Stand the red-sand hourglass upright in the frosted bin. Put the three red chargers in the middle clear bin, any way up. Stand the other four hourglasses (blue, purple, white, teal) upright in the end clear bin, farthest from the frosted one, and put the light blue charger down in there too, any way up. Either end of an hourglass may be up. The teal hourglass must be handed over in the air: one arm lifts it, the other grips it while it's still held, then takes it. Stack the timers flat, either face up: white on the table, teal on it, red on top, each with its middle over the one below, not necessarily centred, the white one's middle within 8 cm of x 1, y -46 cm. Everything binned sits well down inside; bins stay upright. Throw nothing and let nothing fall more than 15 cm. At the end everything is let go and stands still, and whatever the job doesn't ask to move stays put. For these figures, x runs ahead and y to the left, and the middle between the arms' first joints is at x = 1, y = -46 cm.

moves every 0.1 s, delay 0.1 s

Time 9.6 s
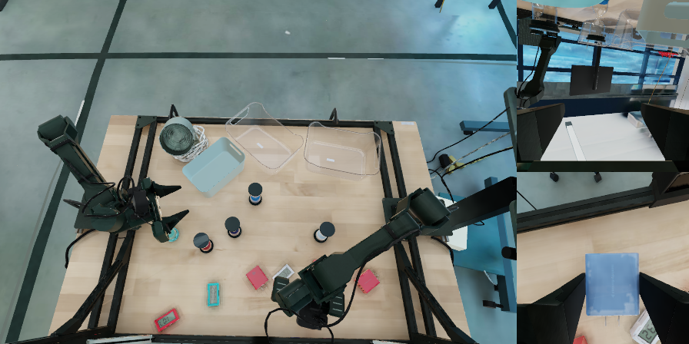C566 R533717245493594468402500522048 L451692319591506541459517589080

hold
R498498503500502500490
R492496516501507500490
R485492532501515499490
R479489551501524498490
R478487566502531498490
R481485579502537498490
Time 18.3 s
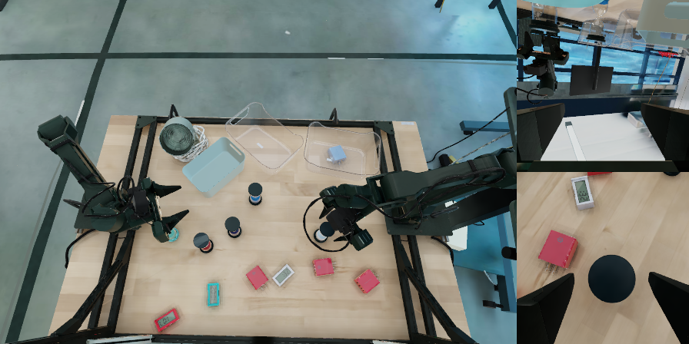C566 R553707296457587477452500588073 L451691319591506541459517589080

R498503500
hold
hold
hold
R500499500500500500460
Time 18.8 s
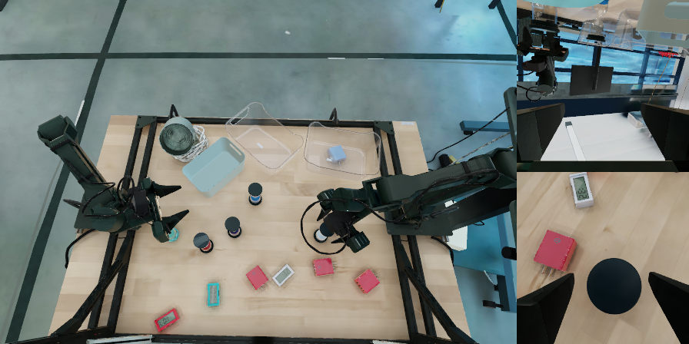C566 R552709296457587477452500588073 L451691319591506541459517589080

R500499500500500500460
R500500500500500500460
R500500500500500500460
R500500500500500500460
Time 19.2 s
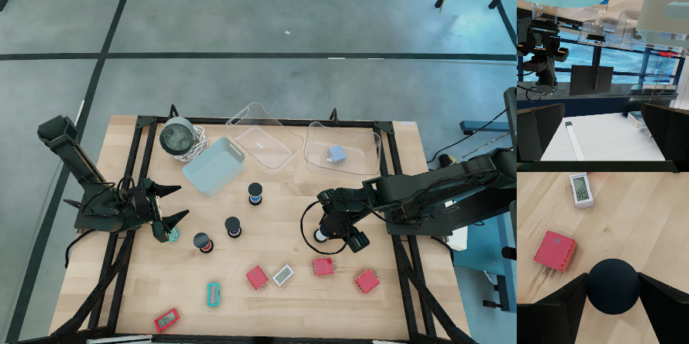C566 R552709296457587477452500588046 L451691319591506541459517589080

R500500500500500500460
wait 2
R500494500
R500488500
R500485500
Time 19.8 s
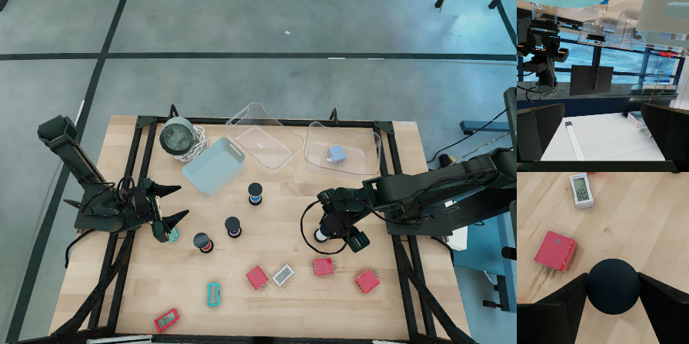C566 R552708296457587477452500588046 L451691319591506541459517589080

R500485500
R500485500
R500488500
R500488500
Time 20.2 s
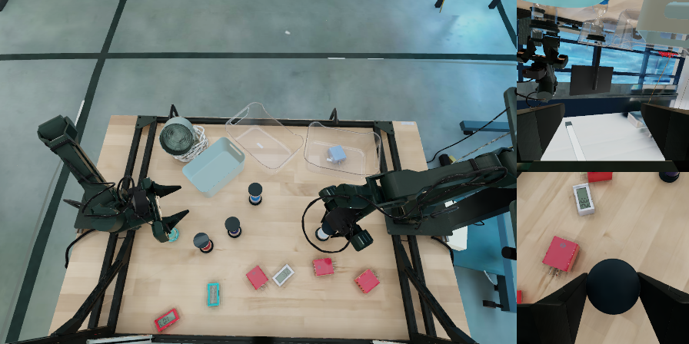C566 R552702296457587477452500588046 L451691319591506541459517589080

R500486500
R500484500
R500484500
R500484500
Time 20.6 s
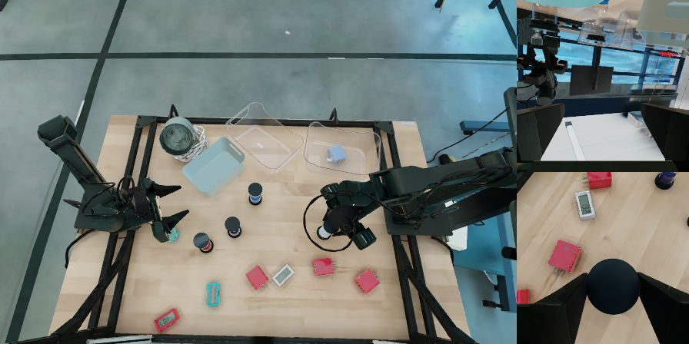C566 R552697296457587477452500588046 L451691319591506541459517589080

R500489500
R500494500
hold
hold
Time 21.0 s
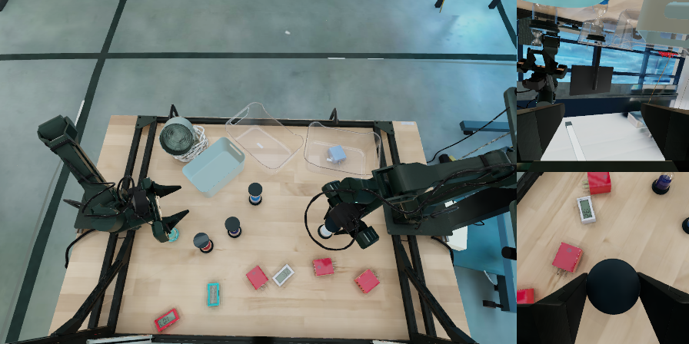C566 R552693296457587477452500588046 L451691319591506541459517589080

hold
R498498505500503500490
R492495519500511499490
R485489538500522499490
R483484556500532499490
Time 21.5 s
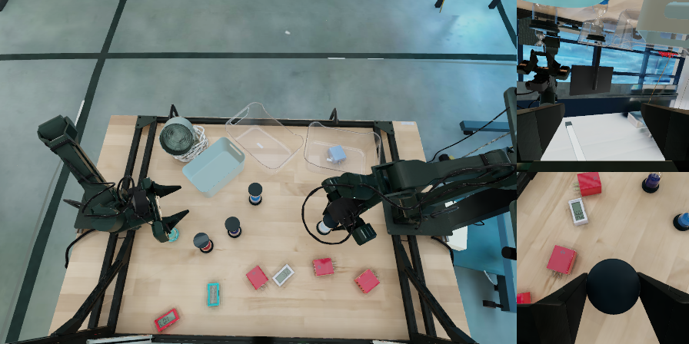C566 R550692301455587481461500592046 L451691319591506541459517589080

R486481571500540499490
R492478581500545499490
R501478586499546499490
R511478585500546500490
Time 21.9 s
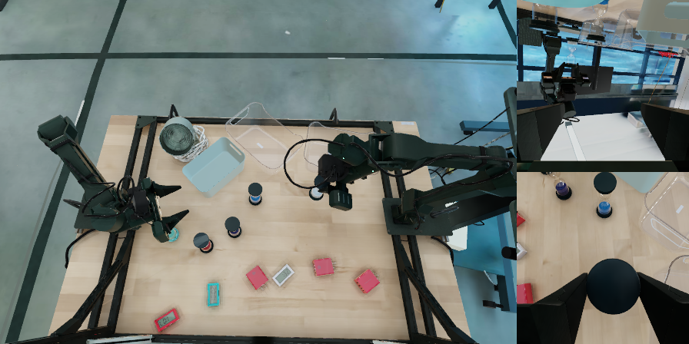C566 R544684330453588508516500599046 L451691319591506541459517589080

R519479578500543501490
R522481566501537502490
R521486551501528502490
R514492529501516501490
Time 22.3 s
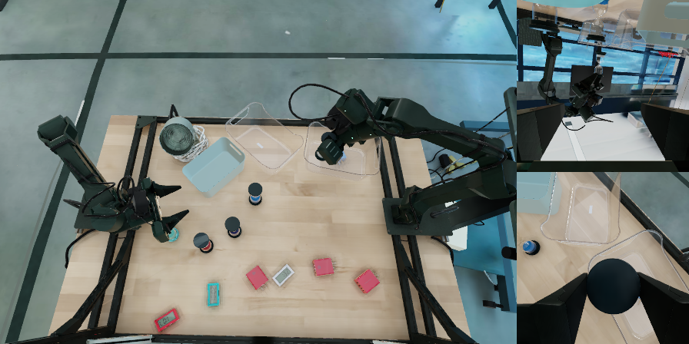C566 R551676361464587532567500574046 L451691319591506541459517589080

R506497512500507500490
R500500502
hold
hold
